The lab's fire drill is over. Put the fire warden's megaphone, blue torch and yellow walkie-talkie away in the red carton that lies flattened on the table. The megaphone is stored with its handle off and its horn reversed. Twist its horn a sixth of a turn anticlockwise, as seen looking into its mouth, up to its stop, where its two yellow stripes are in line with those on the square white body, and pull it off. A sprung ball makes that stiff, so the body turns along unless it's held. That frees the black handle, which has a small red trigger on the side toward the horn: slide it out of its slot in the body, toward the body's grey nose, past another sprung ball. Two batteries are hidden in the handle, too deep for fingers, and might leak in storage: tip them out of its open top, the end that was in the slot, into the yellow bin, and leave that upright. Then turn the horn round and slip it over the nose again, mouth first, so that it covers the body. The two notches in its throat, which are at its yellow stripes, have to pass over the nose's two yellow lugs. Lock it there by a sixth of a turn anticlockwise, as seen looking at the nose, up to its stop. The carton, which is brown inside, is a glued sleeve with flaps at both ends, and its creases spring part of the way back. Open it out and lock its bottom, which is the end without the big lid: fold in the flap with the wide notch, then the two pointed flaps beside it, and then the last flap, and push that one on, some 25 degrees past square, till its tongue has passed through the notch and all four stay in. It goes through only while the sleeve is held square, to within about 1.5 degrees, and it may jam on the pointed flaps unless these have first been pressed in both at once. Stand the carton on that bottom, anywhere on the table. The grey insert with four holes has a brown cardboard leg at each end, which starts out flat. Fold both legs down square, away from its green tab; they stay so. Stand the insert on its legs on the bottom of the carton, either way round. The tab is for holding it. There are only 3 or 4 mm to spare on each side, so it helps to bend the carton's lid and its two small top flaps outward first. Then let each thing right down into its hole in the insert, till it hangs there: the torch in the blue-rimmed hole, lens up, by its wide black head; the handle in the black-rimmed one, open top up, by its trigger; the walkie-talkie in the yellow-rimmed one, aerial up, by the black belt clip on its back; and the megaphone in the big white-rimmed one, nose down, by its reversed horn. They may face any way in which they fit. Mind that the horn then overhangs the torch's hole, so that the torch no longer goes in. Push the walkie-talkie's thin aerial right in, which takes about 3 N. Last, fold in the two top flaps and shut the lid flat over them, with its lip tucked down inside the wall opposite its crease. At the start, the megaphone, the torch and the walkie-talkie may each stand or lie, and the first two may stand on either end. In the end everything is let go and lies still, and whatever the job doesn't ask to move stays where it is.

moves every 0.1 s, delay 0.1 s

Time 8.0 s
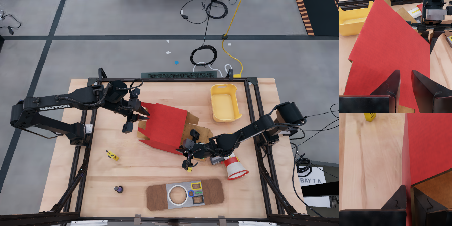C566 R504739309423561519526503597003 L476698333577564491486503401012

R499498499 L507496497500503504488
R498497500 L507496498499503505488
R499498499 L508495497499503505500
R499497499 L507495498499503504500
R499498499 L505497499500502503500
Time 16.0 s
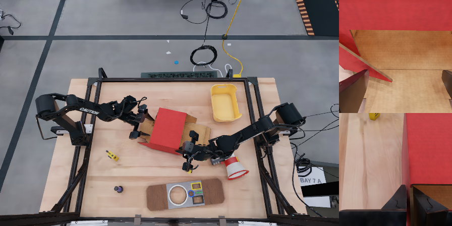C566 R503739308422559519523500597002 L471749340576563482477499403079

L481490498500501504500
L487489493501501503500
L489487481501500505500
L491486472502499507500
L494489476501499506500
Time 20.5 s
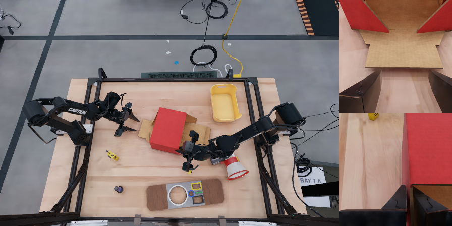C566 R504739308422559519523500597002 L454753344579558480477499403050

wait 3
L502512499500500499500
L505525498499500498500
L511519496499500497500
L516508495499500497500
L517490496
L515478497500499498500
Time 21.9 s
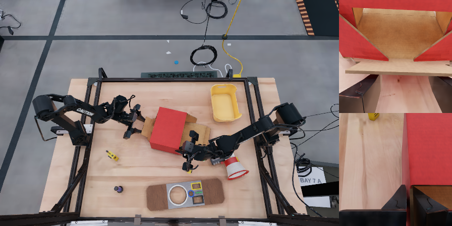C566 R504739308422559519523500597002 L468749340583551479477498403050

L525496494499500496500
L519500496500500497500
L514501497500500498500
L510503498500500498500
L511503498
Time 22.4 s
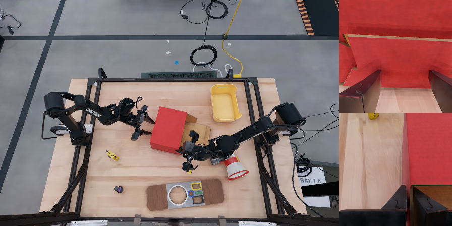C566 R504739308422559519523500597002 L477748337586547478476499403050

L511503498500499498500
L511503498499500497500
L511503497499500497500
R500500502 L511503497
R500500502 L493498501501500501484
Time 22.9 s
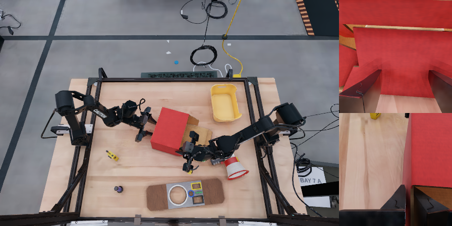C566 R504739307422560518522501597003 L482750337588543479477499403049

R500500502 L475492506501500504484
L477493506501500504490
L479493505501500504482
L478492505501500504482
L477493506501500504489
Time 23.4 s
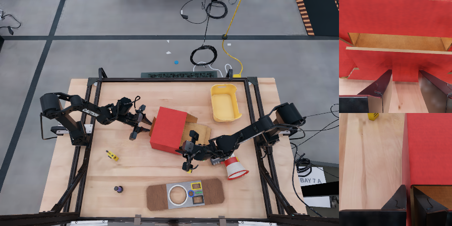C566 R504739308422559519523500597002 L473747339585549480477499403023

L487495503
L490496503501500501483
L489496503501500502483
L489496503501500502493
L491497502
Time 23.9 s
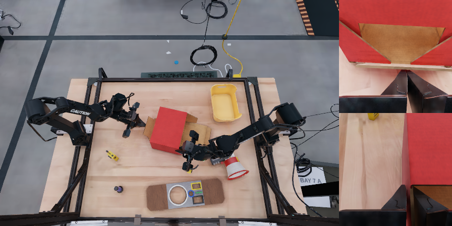C566 R504739308422559519523500597002 L466745341583553480477499403000

L493497502500500501500
L493498501
L495497501
L496498502501500501500
L496498502
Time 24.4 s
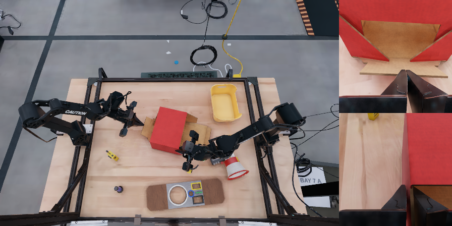C566 R504739308422559519523500597002 L463744341582554480477498403000

L495498501
L497498501
hold
hold
hold
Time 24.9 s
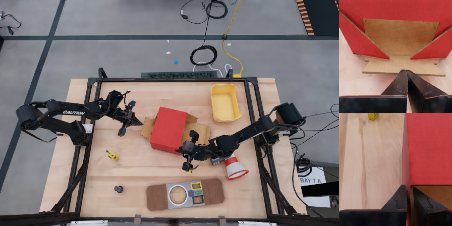C566 R504739308422559519523500597002 L461743342581555480477499403000

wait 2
L493505503500501500527
L487509506500501500527
L493515503500501500538
L502518499499500499521
L510513497499500498517
L513507497499500498507
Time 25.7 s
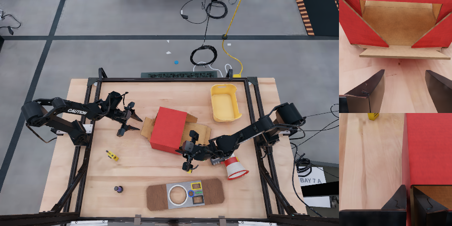C566 R504739308422559519523500597002 L460748342582554479476499403044

L519499495500500498500
L524492495499500497500
L526490494499500497500
L523490495499500497500
L518492496499500497500
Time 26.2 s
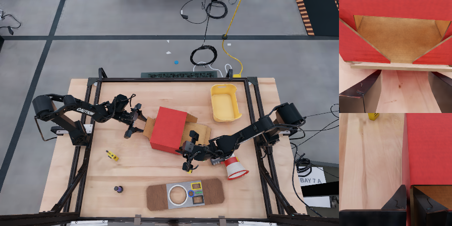C566 R504739308422559519523500597002 L469747340584550478476498403049

L515496497
L513499497500499498500
L512500498
L510500498500500498500
L506500499
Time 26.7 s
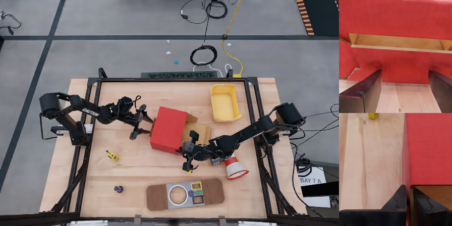C566 R504739308422559519523500597002 L476747338585548478476499403049

L505500500
L504501500
L505500499
L505501499
L506502499499500499500
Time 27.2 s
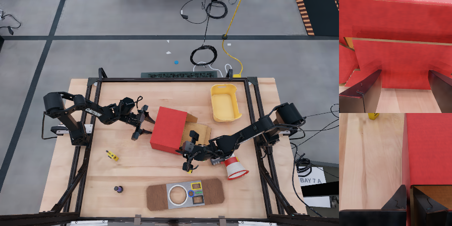C566 R504739308422559519523500597002 L478747338586547478476499403049

L504502500
L503500500
hold
L502499500
hold
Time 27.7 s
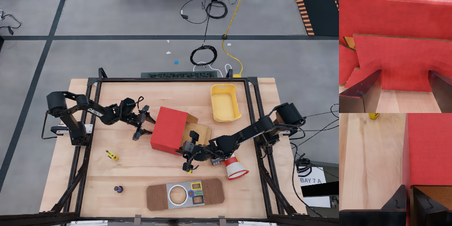C566 R504739308422559518523500597003 L479748338586546478476498403049

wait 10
L502502500
L502505500
L503507499500501499500
L504507499
L506506498
L508504498500501499500
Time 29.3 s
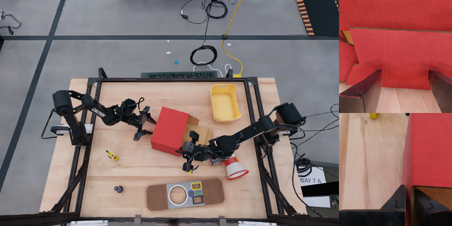C566 R504739307422560518523501597003 L480750338586545478475499403049

L508502498
R499500502 L507501498500500498500
R499500503 L507500497
R500500503 L506501498
R500500503 L506501499500501499500
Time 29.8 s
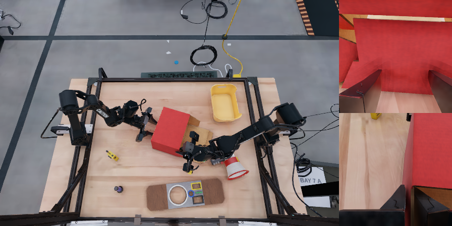C566 R504739307422560517522501598004 L482752337587544477475499403049

R499500503 L506502498499501498500
R499500502 L505501499
R499500502 L503500499
R500500502
R500499502
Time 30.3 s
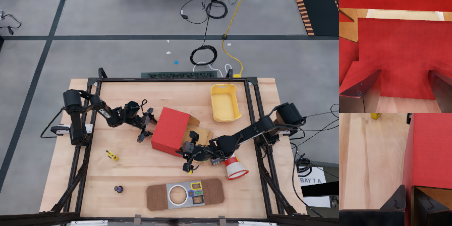C566 R504739307422560517522501598004 L484752336588542476474499403049

R500500502
R499500503
R500500502
R500500502
R499500503
R500500503
R500500502
R500500502
R499500502
R499500503
R500500502
R499499501502500500497
R499500500504501499497
R498500498506501498497
R498499498506501498497
R499499500504501499497
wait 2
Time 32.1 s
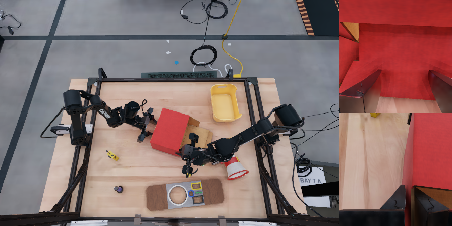C566 R503739306423560522522494597004 L484752336588542476474499403049

hold
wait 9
L490497503501500502500
L480494505501500504500
R500500502499500501498 L472490508502500506478
R501501502496499501498 L471488508502500506478
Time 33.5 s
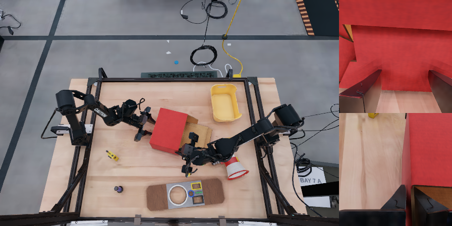C566 R503739307423559523523493597003 L479750338586545477475499403045

R501502502496499501499 L474487507501500505486
R501501501 L479489505501500503471
R501500501498500500499 L484491505501500503472
L487493504501500503484
R501500501498500501499 L489494503
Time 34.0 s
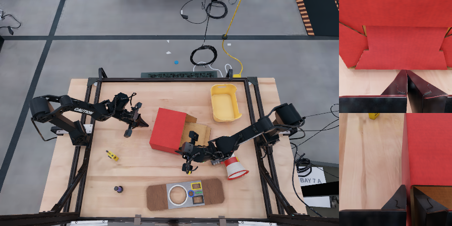C566 R503739308422559520523497597002 L468745341582552478475499403000

L492495503
L493496502501500501500
L495497502
R500500500498500500499 L496497502
L496497502500499501500
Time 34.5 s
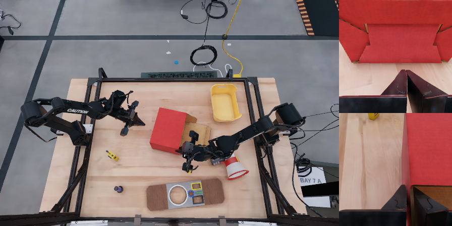C566 R503739308422559519523498597002 L464743342581554478474499403000

L496497501
R501500501 L496497502
L497498502
hold
hold
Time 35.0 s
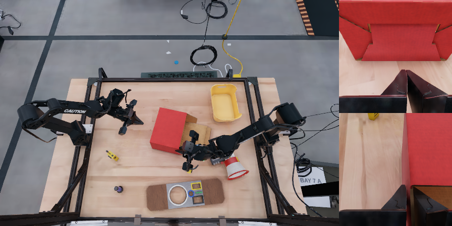C566 R504739308422559519523500597002 L463742342581554478475499403000

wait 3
R495489493498497494499
R489477488498494488499
R492475489498490485499
R498480493499489487499
R505486497499487487499
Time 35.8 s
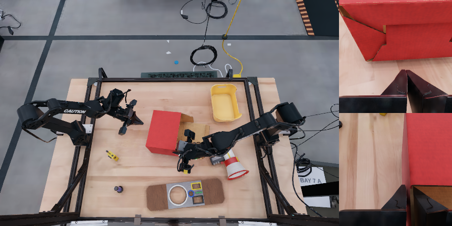C566 R501732305431571510514500599002 L463742342581554478475499403000

R508488499500486488499
R511490503501484489499
R512491504501483489499
R513493505501483490499
R514493506502484490499
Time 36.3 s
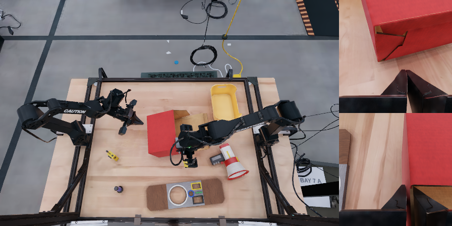C566 R505727305447584494488499599002 L463742342581554478475499403000

R514494506503484490499 L496487496499494503500
R514494507503483491499 L493474491499488506500
R514496508504483492499 L491469489498485507500
R513496509504483492499 L491470490498485506500
R513496509505483491499 L491469490498485505500
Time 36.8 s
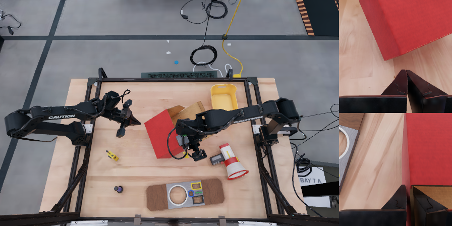C566 R512724309464592485460499592002 L460733339579560490490496401000

R513495510505483492499 L491469489498484506500
R513496510505483492499 L493470490498484506500
R513497510506483493499 L496471491498485506500
R513498510507483493499 L500473491498486505500
R512497511508484493499 L502475491499486505500
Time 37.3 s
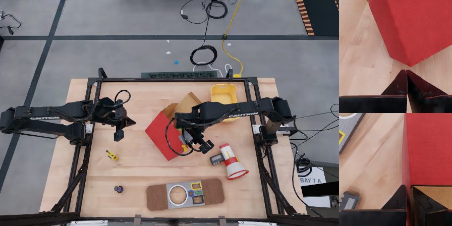C566 R519722314482597485435499576002 L457718334573568508516495401000

R512498511508484493499 L505478491499486505500
R512498510509484493499 L507480492498487505500
R511499510509484493499 L509483492498488505500
R511498510510484494499 L509484493499489504500
R509499509510485495499 L510485493499490504500
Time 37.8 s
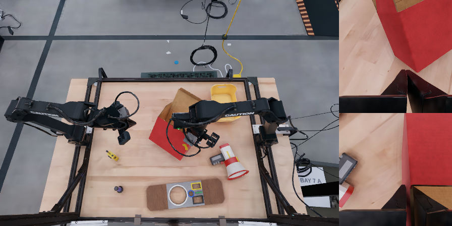C566 R524721319497600496416499554002 L460708329563574522537496407000

R508500508511485495499 L511486493499490504500
R506501506511484495499 L512486493499491504500
R505501506511484495499 L511486493499491503500
R504502506512485496499 L511487494499491503500
R503502506512485497499 L512487494499491503500
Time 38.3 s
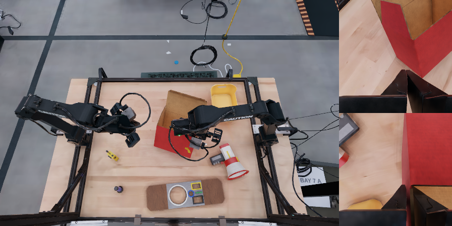C566 R528721322504599514404499529002 L465700326554578531552498415000

R503503505512485498499 L513488494499492503500
R503503505512485498499 L514490495499492503500
R501503506512485499499 L515493496499494502500
R501504506512484499499 L515495497499495502500
R500504506512484500499 L515497498500497501500
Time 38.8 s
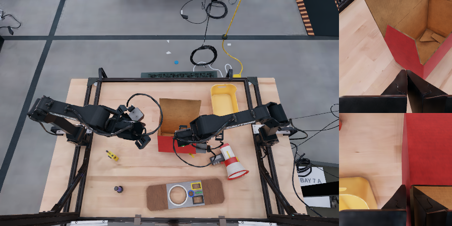C566 R529722324500594534400499503002 L472696323546581536562500422000

R499504506512484501499 L515499499
R498506505511485502499 L515500499
R498507506511485502499 L515501500
R497508506510486502499 L514502500
R498507505509488502499 L512502500
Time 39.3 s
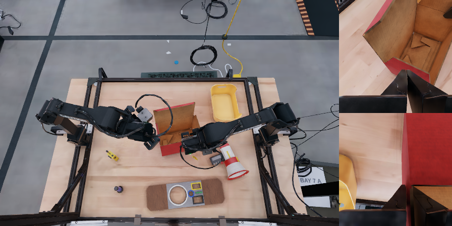C566 R529725327487586549403499475002 L479696323545581537564500423000

R498506504507490502499 L510501499
R499503503504494501499 L505501499
R499502502502497500499 L504501500
R499502501 L505501500
R500503501501499501499 L506501500
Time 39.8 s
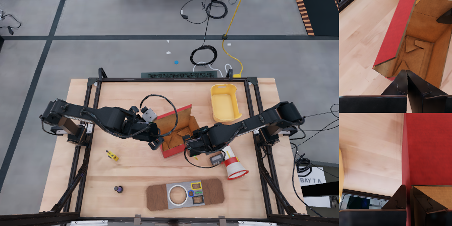C566 R528728328479582553407500463002 L483697323544581537564500423000

R500504501 L506501500
R500504501502499500499 L505501500
R500503501 L504500500
R500502500 L503500500
R500502500
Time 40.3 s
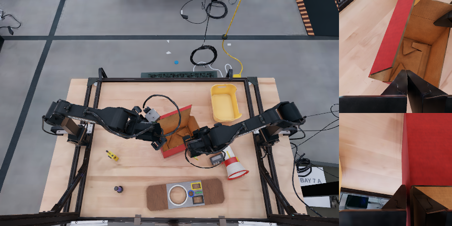C566 R528728329477580555408499462002 L485697323544581537564500423000

hold
hold
R501502501
R501502501
hold
R501502500
hold
hold
R500502501
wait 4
L503510510
L507520521500499500500
L507520520
L499510522
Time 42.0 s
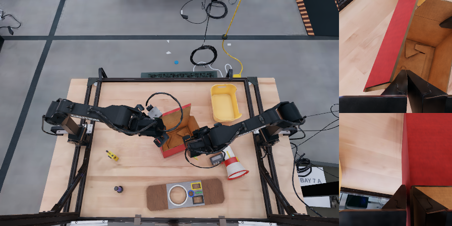C566 R528728329477580555408499462002 L487702328544582537565500424000

L492504527
L488507533
L487511533
L488511529
L489517525
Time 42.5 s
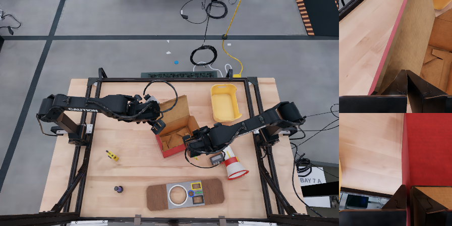C566 R528728329477580555408499462002 L483706342544582537565500424000

L490523524
L491525522
L500506500500502502500
L508489478499505503500
L511482470498506503500
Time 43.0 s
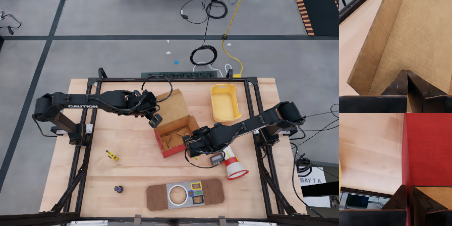C566 R528728329477580555408499462002 L480713348544582536563500422000

L511484471498505503500
L512483470498505503500
L510485472498505503500
L510491474498506503500
L511496473498507504500
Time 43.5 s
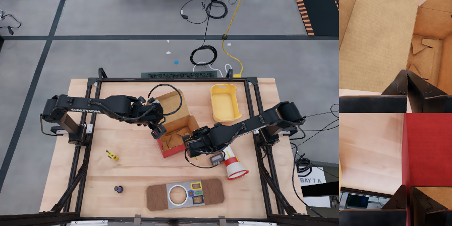C566 R528728329477580555408499462002 L485705333542586529555501417000

L513508472497510505500
L513517472497511506500
L508515483498507504500
L505514487498505503500
L503518488498505503500
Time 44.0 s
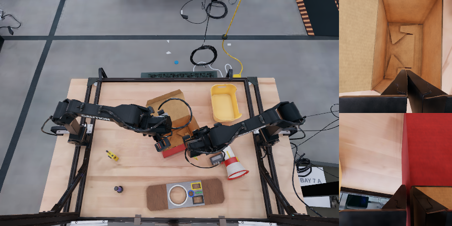C566 R528728329477580555408499462002 L490709322539590519543501410000

L497519489499504502500
L491517492
L483508492
L477502490
L474503489
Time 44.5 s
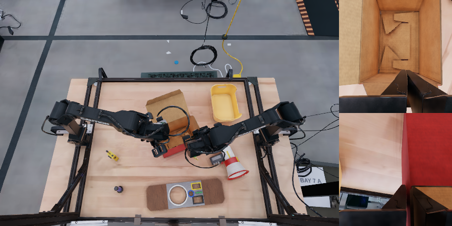C566 R528728329477580555408499462002 L486716317538591516539500408000

L473508489
L476516490
L480522491
R501501500500499500514 L484501494
R501501500500499500508 L485478496500501499500
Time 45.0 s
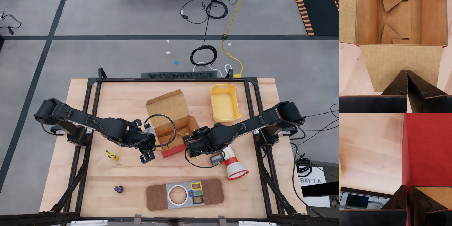C566 R528728329477580555408500462003 L475721312538591516539500408000

R500501500500500500506 L489473497
R499485500 L490478503501504495500
R500472500 L490479507502507492500
R502479500497499508500 L488478512503510489500
R502493501494499515500 L488479513503510488500
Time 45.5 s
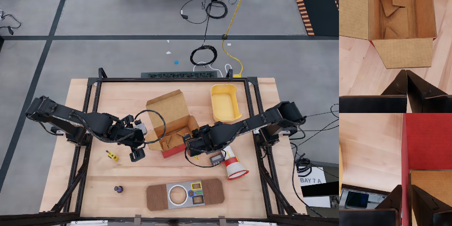C566 R528723329476580554408499461010 L469710313546588514532499405000

R501500501493500519500 L488479513503511487500
R501500500493500519500 L488478513503511487500
R502500500492500519500 L488478513503511487500
R502500501493499517500 L488480512503510488500
R501500501495500511500 L493487508502506492500
